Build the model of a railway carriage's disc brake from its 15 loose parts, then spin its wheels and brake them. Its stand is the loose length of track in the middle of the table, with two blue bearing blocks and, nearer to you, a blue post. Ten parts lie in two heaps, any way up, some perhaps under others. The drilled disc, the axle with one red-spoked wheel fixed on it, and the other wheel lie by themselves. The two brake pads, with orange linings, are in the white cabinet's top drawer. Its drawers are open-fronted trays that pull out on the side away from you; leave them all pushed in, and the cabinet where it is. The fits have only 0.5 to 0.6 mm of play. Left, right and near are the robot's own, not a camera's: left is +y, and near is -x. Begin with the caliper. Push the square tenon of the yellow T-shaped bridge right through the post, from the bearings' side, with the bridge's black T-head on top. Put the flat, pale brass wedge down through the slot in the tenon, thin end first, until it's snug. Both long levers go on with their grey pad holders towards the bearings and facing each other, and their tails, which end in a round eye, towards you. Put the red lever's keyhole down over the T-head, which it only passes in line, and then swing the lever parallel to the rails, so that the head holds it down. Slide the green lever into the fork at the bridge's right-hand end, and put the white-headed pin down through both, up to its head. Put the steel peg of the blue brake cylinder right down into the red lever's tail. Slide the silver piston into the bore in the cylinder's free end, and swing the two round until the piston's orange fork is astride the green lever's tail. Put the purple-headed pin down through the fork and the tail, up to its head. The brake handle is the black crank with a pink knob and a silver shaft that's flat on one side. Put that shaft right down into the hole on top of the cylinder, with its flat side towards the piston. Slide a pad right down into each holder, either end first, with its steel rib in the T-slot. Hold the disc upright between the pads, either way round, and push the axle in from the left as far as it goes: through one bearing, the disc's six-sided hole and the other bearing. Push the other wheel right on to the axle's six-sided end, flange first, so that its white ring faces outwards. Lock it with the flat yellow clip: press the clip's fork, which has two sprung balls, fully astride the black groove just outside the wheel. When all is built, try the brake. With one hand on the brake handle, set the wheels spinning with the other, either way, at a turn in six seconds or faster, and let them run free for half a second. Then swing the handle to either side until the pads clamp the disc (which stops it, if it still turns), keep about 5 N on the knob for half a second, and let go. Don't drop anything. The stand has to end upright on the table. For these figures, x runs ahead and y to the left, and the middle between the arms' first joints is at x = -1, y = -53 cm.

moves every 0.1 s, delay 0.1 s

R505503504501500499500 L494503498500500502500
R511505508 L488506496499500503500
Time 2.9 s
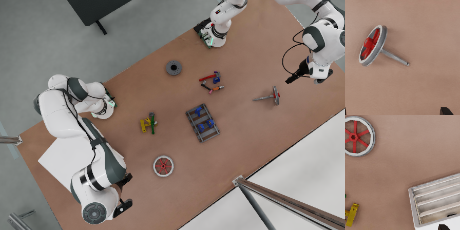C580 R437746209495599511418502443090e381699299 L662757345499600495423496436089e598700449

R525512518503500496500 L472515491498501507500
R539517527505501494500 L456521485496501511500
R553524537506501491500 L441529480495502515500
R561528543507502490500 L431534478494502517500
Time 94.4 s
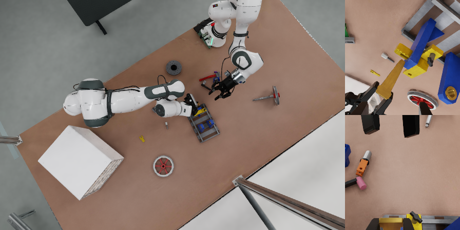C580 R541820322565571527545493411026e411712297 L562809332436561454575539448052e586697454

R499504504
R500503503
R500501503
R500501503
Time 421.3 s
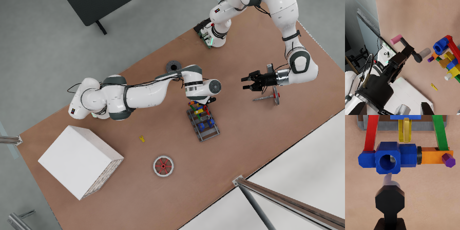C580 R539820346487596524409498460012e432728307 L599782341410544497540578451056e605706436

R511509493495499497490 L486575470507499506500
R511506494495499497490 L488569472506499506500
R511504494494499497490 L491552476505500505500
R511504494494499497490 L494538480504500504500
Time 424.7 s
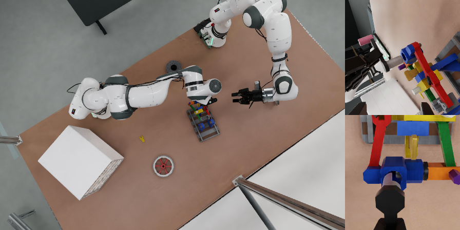C580 R542823343490598520409499459012e434730308 L594809331407537499534584458056e612718419

R498504503504501500490
R498502504504501500490
R498500505504500500490
R497499504504500501490
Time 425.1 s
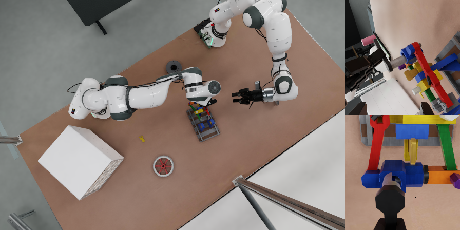C580 R542824343491598520408500460012e434730307 L594809331407537499534584458056e612718419

R497499504504500501490
R497499504504500501490
R497499504504500501490
R498499503
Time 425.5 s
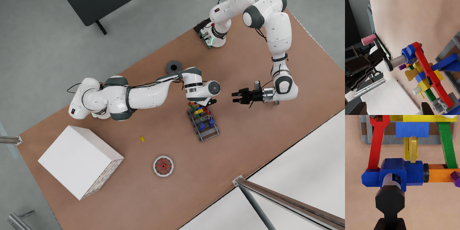C580 R542824344491597523408500461012e433730307 L594809331407537499534584458056e612718419

R499499501
hold
hold
hold
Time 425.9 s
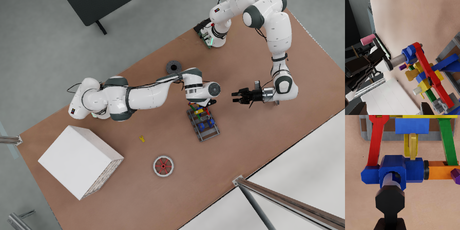C580 R542824344490597524408501460012e433730306 L594809331407537499534584458056e612718419

hold
R499502500
R499504500
R499507500
R500509499
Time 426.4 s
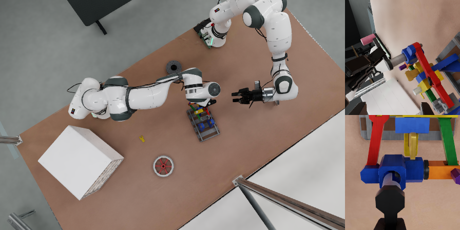C580 R541824344490597524408500460012e433730306 L594809331407537499534584458056e612718419

R501509499
R502511499
R502513499499500499490
R502513499
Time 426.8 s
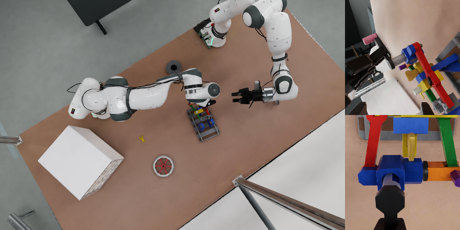C580 R541826344490597524408501460012e434730306 L594809331407537499534584458056e612718419

R502514499
R502514499
R502514499
R502514499
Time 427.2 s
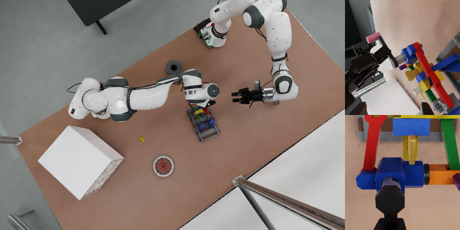C580 R541828344490596525408501460012e434731306 L594809331407537499534584458056e612718419

R502515499
R502514500
R502515499
R502516499
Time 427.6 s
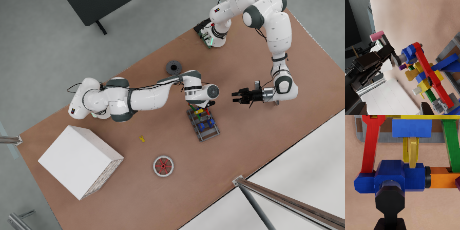C580 R541830344490596525408501460012e434731305 L594809331407537499534584458056e612718419

R502517499
R502519499
R502520499
R502519499
R500500500500500500490
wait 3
R500500499501500501490
R501500499503501501490
R501500498503501501490
R501500498503501502490
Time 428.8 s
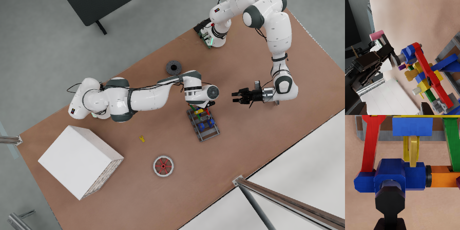C580 R541830344490596527408502461012e434731305 L594809331407537499534584458056e612718419

R501501499
R501502499
R501504499500500503490
R502506499500500504490
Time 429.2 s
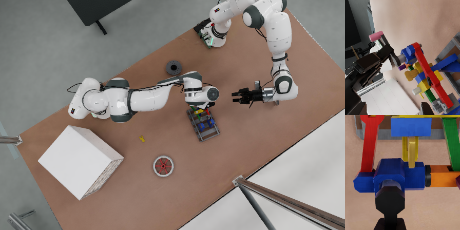C580 R541830344490595528408502461012e434732305 L594809331407537499534584458056e612718419

R502507500500500502490
R503507500500500499490
R502508500500500497490
R502510500500500495490
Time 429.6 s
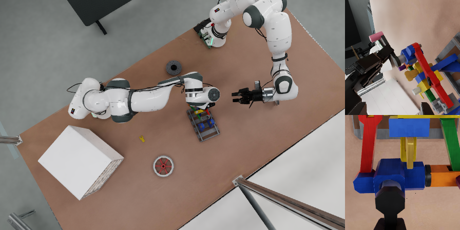C580 R541830344489595529408501461012e435732304 L594809331407537499534584458056e612718419

R501512500500500496490
R499513499
R499509498500500499490
R500508498499500501490
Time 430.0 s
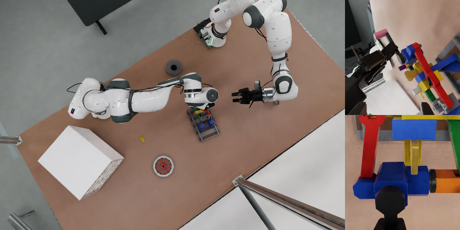C580 R541833344491595529408503461012e435732304 L594809331407537499534584458056e612718419

R500510499
R500510499
R501510499499500502490
R501509499
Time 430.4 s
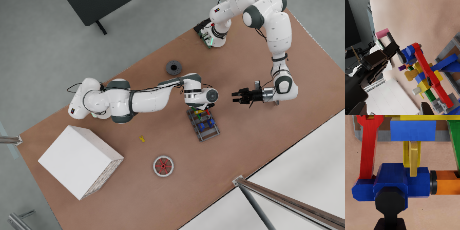C580 R541833344490595529408503461012e435733304 L594809331407537499534584458056e612718419

R501507499
R501505499
R501503499
R501502499
R501502499
R501502499
R501502499
R502502499
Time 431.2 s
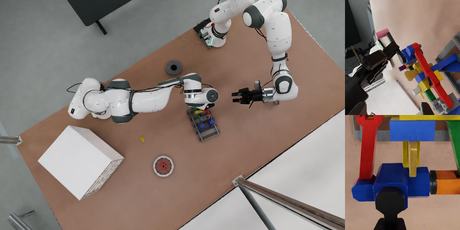C580 R541833344490595529408502461012e435733304 L594809331407537499534584458056e612718419

R502502499
R502502500
R502502500
R502502500
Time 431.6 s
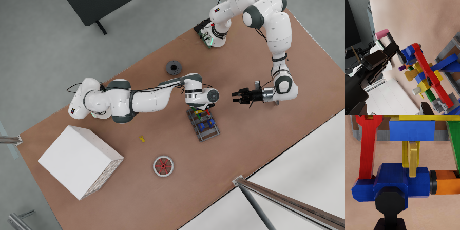C580 R541833344489595529408501460012e435733304 L594809331407537499534584458056e612718419

R502502499
R501502499
R501502499
R501502499
R501502499
R501502499
R501501499
R501501499
R501501499
R501501499
R501501499
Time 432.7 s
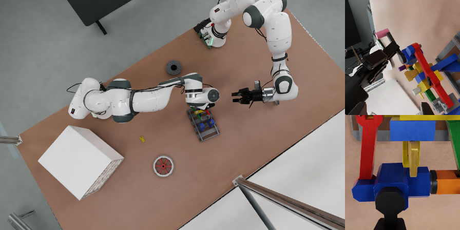C580 R541834344489595529408501461012e436734305 L594809331407537499534584458056e612718419

R501501499
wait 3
R501501499500500500528
R500501499500500500528
R500501500500500500528
R499498501500500500515
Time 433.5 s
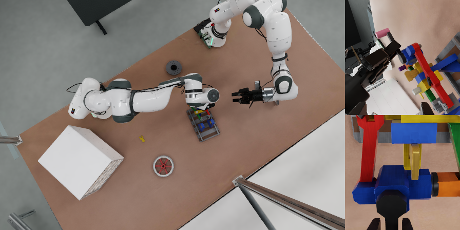C580 R542835344489595529408501461037e436734304 L594809331407537499534584458056e612718419

R498492500
R499488499
R499482497
R498476496
